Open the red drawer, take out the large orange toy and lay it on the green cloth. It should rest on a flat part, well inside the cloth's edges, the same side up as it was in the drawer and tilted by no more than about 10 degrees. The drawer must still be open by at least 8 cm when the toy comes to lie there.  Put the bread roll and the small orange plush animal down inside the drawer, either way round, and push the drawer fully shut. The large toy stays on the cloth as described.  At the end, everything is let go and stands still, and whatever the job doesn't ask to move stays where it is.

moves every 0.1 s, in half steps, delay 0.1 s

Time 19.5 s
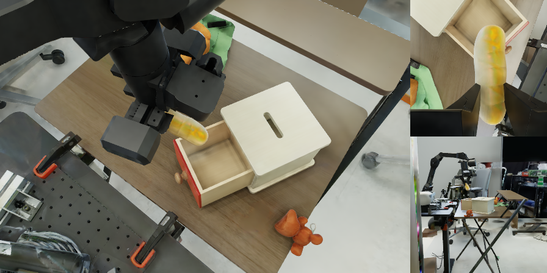C563 R488602309505600507459509409018

R562542498510546533500
R559568498507540530500
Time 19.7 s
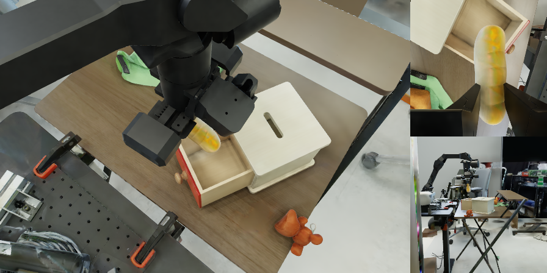C563 R495604308494599511442505418018

R538584501505526519500
R521584501503512508500
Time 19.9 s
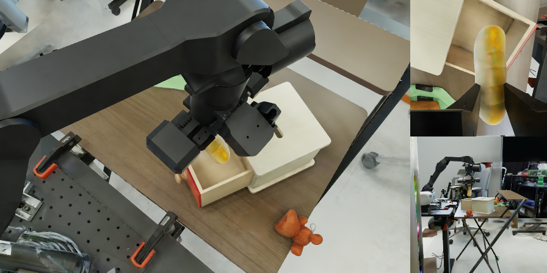C563 R500612308486598514432501426018

R507580502
R504576502
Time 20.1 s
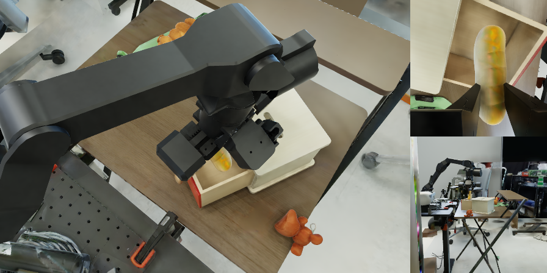C563 R501621308485598515430500429018

R503572500
R503574500
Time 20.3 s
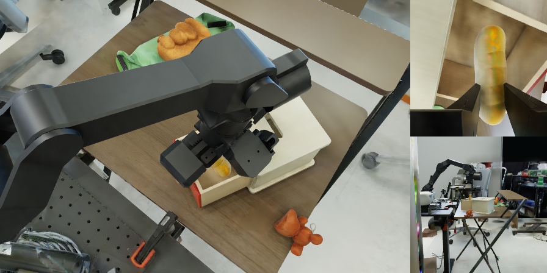C563 R502630308485598515430500429018

R500558500
R500542500
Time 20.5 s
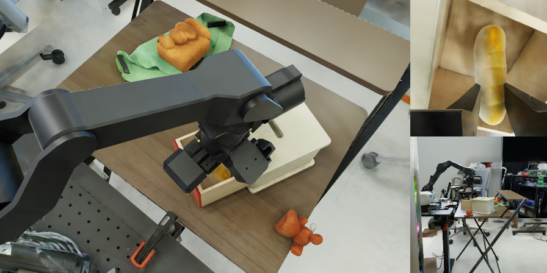C563 R502637308485598515430500429018

R501520502500500500519
R502510499500502500519
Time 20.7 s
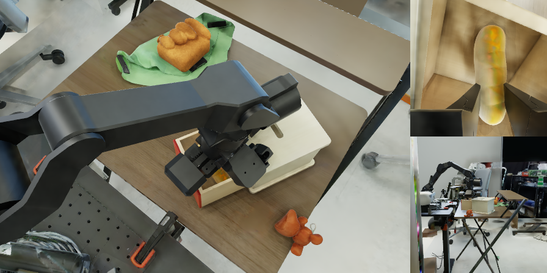C563 R502639308485598515430500429026

R502502499500500500511
hold
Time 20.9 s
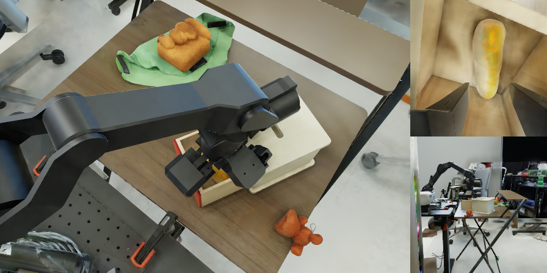C563 R501640308484598515430500429036

hold
hold
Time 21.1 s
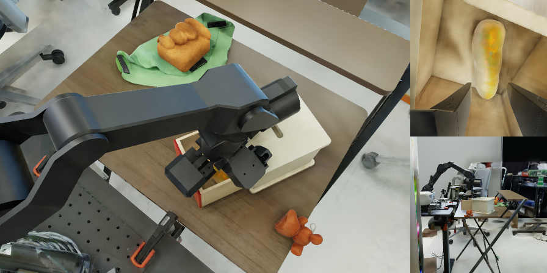C563 R501639308484598515430500429036

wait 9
R500476500
R498456501
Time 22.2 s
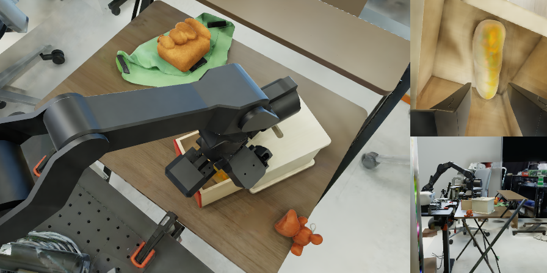C563 R502639308485598515430500429036

R505424496502500496500
R511404492502498493500
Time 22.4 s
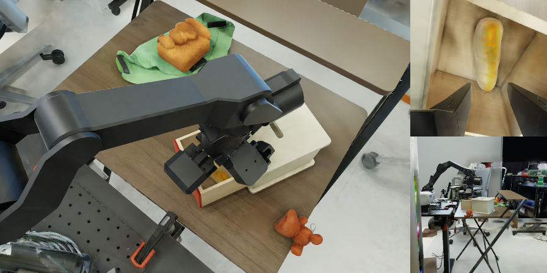C563 R502634308485598515430500429036

R543420464505494486509
R571450438504488479509
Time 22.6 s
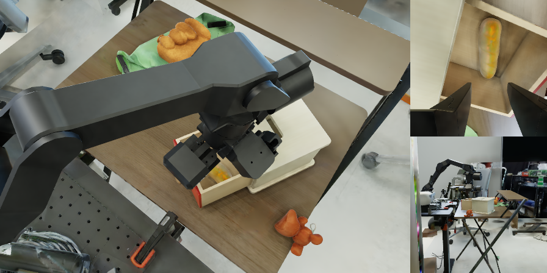C563 R504624307487598517431503428039

R591480421505486476510
R595492420505486476505
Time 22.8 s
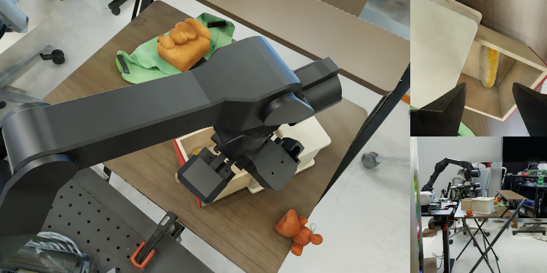C563 R512620300494598518434509425047

R595506420504486479510
R594514418504488479506
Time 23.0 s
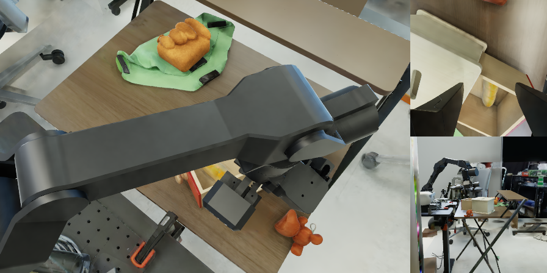C563 R521620292501598519439516422053

R576538435504490482507
R563560447502492486500
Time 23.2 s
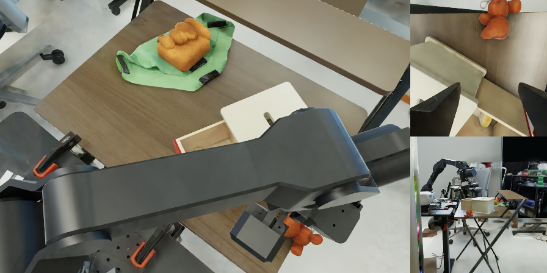C563 R532623282509597521445522420059

R540564470502494493500
R526554478
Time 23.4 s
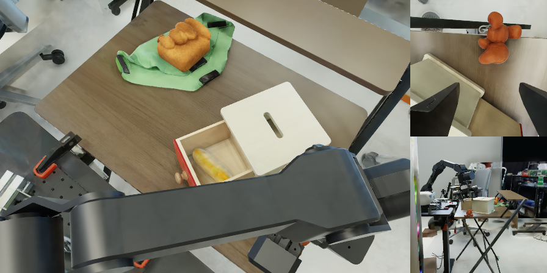C563 R536629279510597522447524419060

R510530490
R500510497
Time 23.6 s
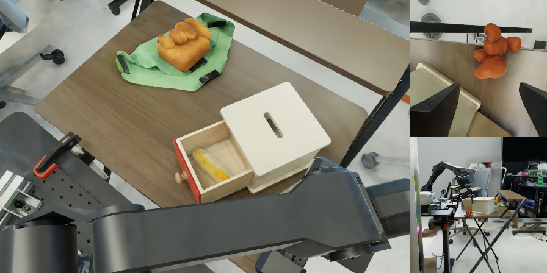C563 R538633277511597522448525419060

hold
hold
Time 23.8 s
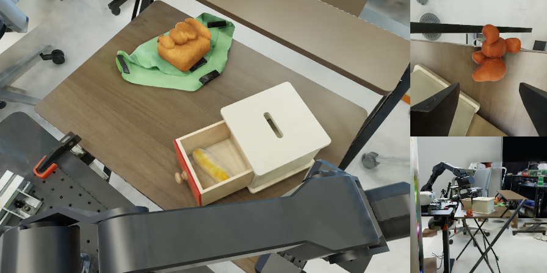C563 R538634277511597522447524419060

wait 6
R502522503499496498500
R505546506499492498500
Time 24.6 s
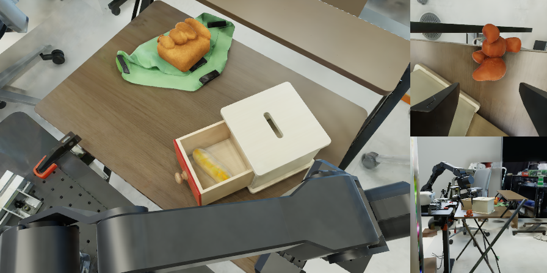C563 R538634277511597523448525418060

R504558509500490500500
R503558508500492500500
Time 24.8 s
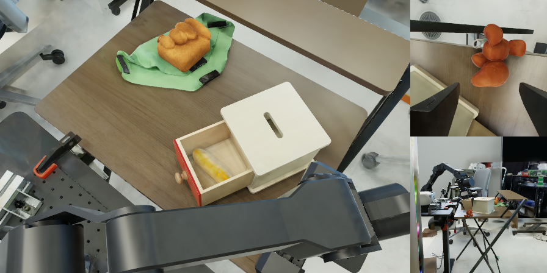C563 R538639278511597523450525417060

R502542506
R504530502
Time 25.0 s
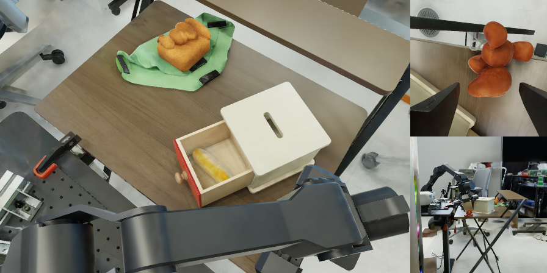C563 R538645279510597523452525416060

R501516502500500500463
R500508500500500500463
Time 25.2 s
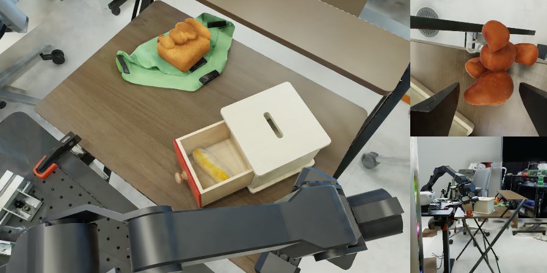C563 R538647279510597523453525416053

R500504500500500500477
R500502500500500500490
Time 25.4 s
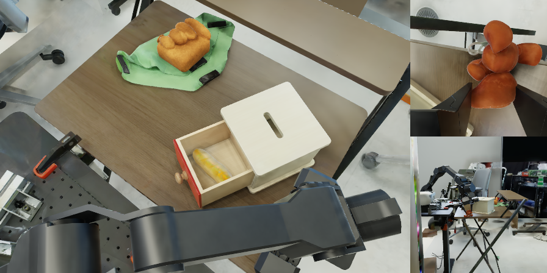C563 R539648279510597523453525416034

R500484500500500500491
R498466497500500500491
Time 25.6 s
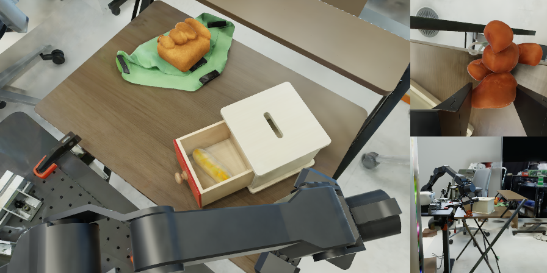C563 R538648279510597523453525416034

R500448497
R500444497
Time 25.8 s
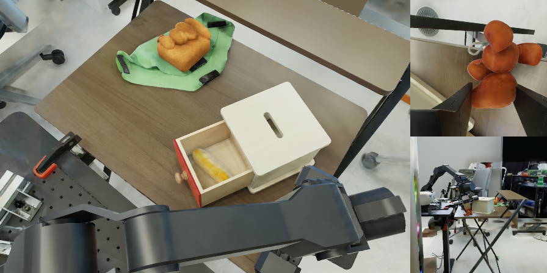C563 R538642279510597523453525416034

R500466497
R503486500
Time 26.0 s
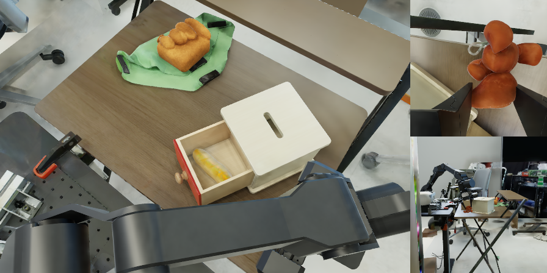C563 R538639279510597523453525416034

hold
hold
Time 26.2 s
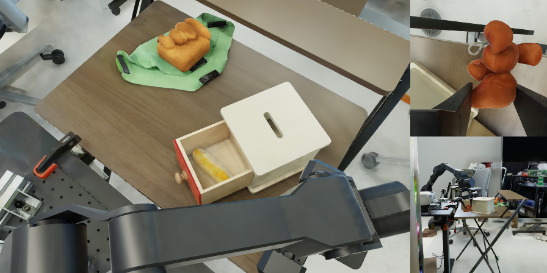C563 R538638279510597523452525416034

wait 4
R497474502
R494450505500498497490
R489414508501498494490
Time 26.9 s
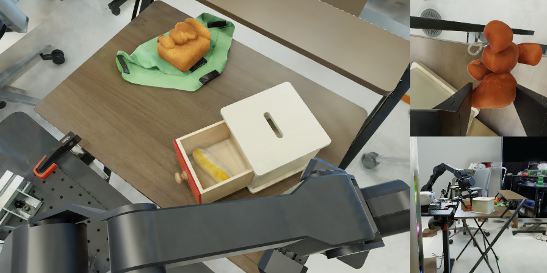C563 R538635279510597523453525416034

R484394512501498494490
R457400536498496501490
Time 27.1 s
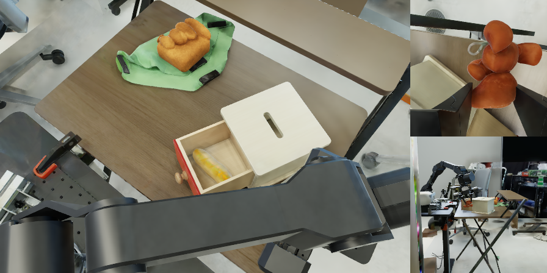C563 R537627280512596524454527415034

R430418553494494509490
R409458569492494519490
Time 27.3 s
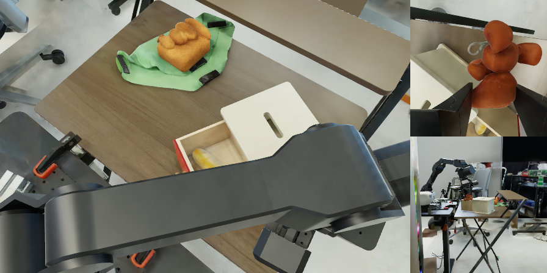C563 R532617284511597523455525414034

R400484574491494524490
R397504579489494528490
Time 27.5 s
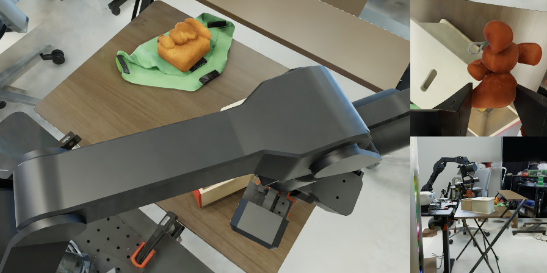C563 R523613291503598520456520412034

R395508580488492527490
R410528566488494524490
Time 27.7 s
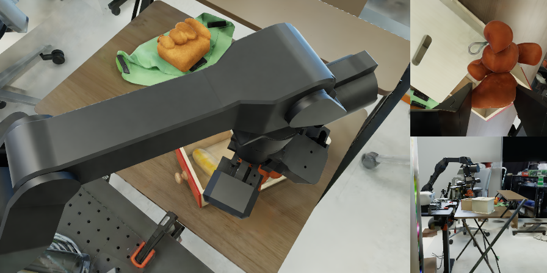C563 R513613300493598516457512411034

R424554555487496523490
R459568529491498514490
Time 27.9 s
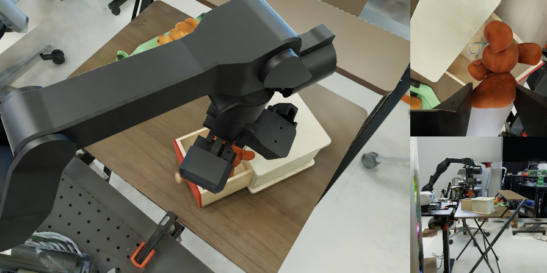C563 R504616306485598512458505409034

R487570513496500505490
R502572499
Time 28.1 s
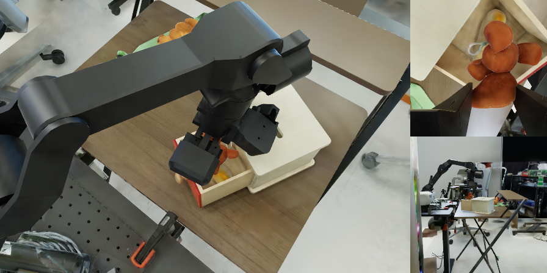C563 R500625309481598509458500409034

R502572499
R498556501
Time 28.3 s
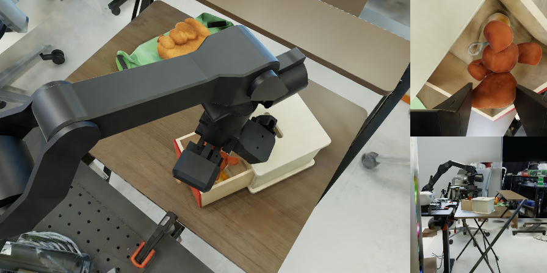C563 R500630309481598509458500409034

R500538500
R500520500500500500515
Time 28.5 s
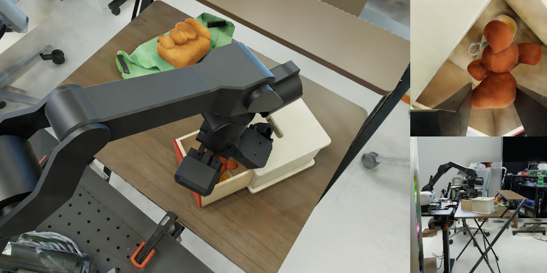C563 R501636309481598509458501409034

R500510500500500500515
R499504498500500500511
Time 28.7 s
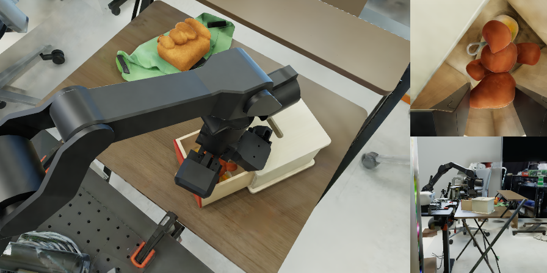C563 R500637309481598509458500409044

hold
hold
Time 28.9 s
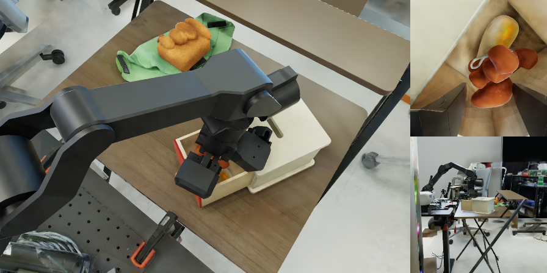C563 R500638309481598509458500409047

hold
hold
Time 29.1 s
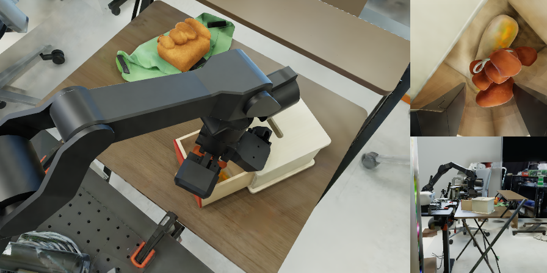C563 R500638309481598509458500409047

hold
hold
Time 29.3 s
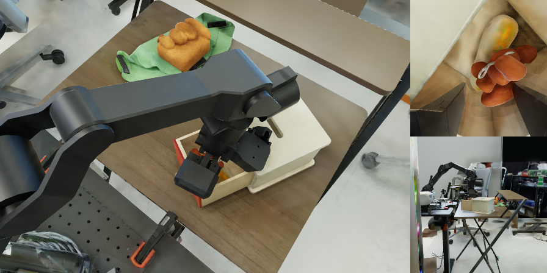C563 R500638309481598509458500409047

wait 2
R498474501
R499448498
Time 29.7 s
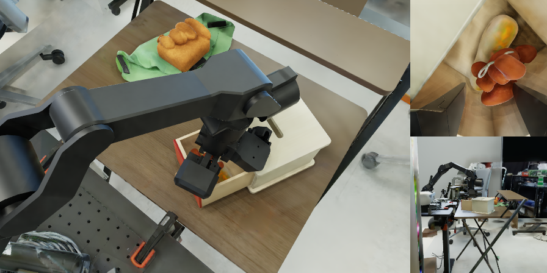C563 R500637309481598509458501409047

R487438490502482486494
R475444481501464472494
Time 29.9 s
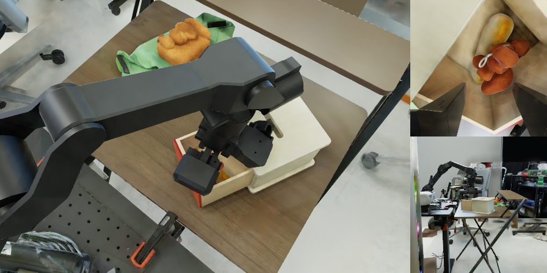C563 R500631308482598509459501409046

R467466473499452463489
R464480472498450461495
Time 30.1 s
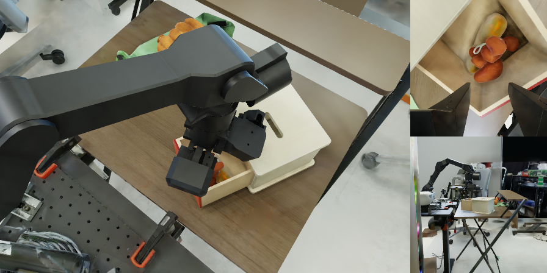C563 R497626306492599508473505404037

R464498472498450461488
R464502472498450458500
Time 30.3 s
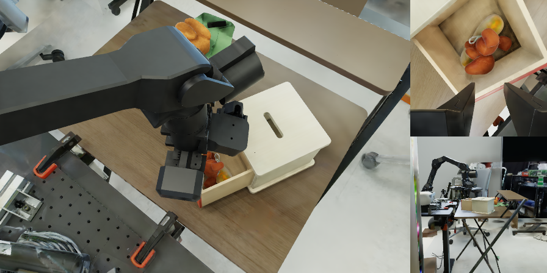C563 R493624303504600507491508401029

R464510472498450458489
R463518471500450460500
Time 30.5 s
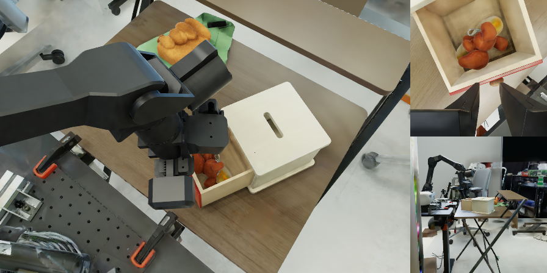C563 R490625300517598509509507401020

R465522474499452463489
R468522474499454463500
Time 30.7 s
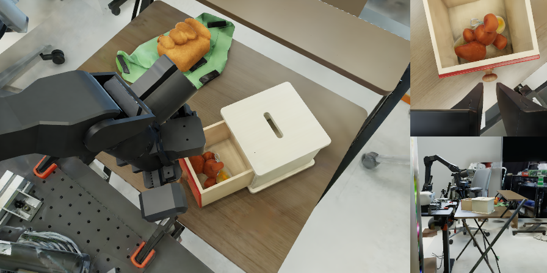C563 R486626298528595513528505404013

R482512486499474478500
R495504496500492493505
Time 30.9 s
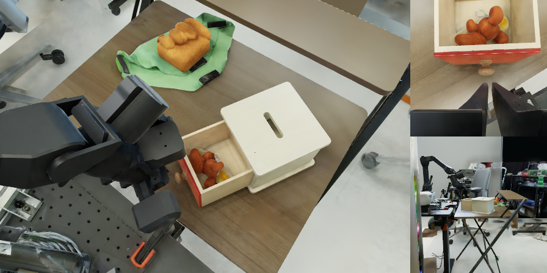C563 R483628296537591518542501409008

hold
hold
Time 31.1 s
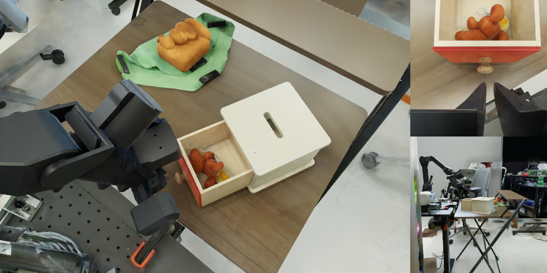C563 R483628295538591518543500410008

hold
hold
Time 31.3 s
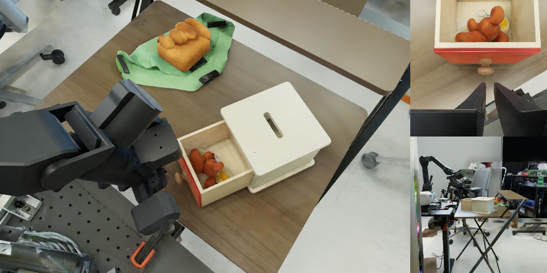C563 R483628295538591518542501409009

hold
R497522500
R496544501
R496562501
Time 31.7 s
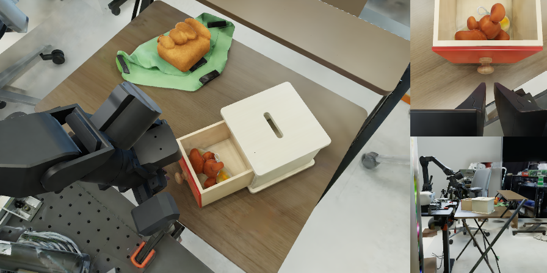C563 R483631295538591518543501410009

R497568500
R509548506
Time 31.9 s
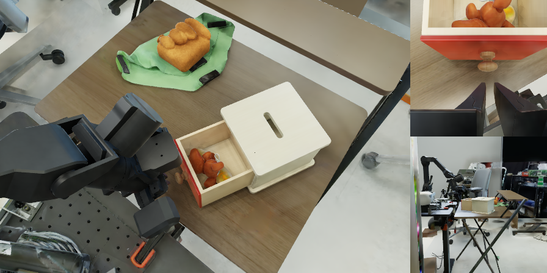C563 R482637295538591518543500410009

R524524512
R540506520
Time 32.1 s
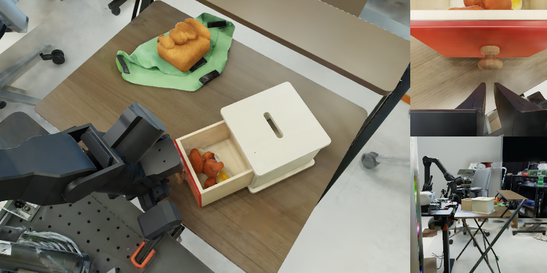C563 R484642296538591518542500409009

R547500522
R556498528
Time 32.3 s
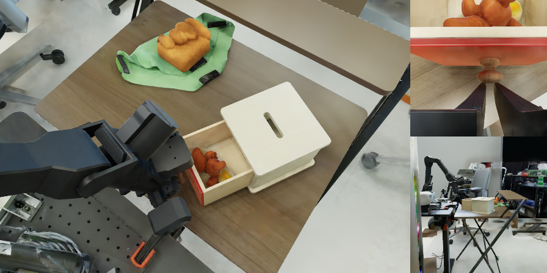C563 R489642298538591518542500409009

R561498531
R566498530
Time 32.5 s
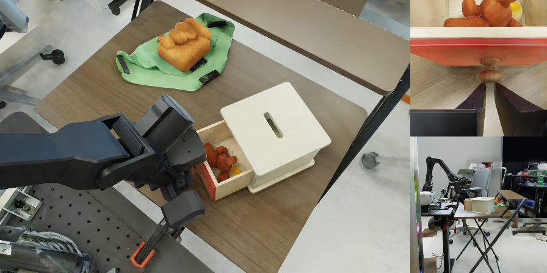C563 R493642300538591518542500409009

R564500531
R555498526
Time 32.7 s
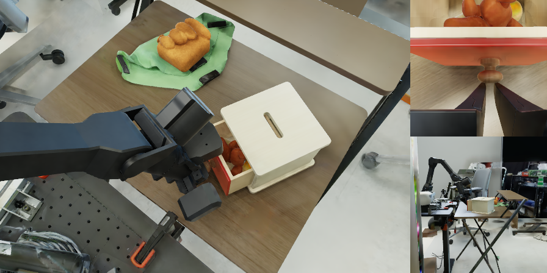C563 R500642303538591518542500409009

R545498523
R532500516
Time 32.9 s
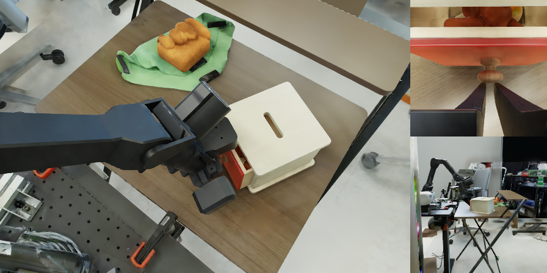C563 R505642306538591518542500409009

R524500512
R520500510
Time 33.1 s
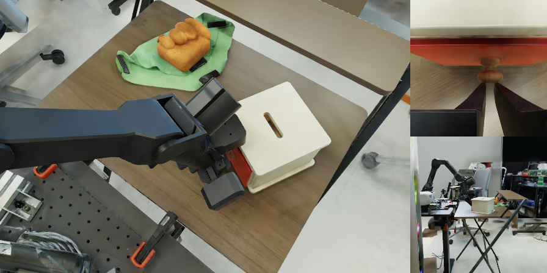C563 R508642307538591518542500409009

R520502510
R513500507
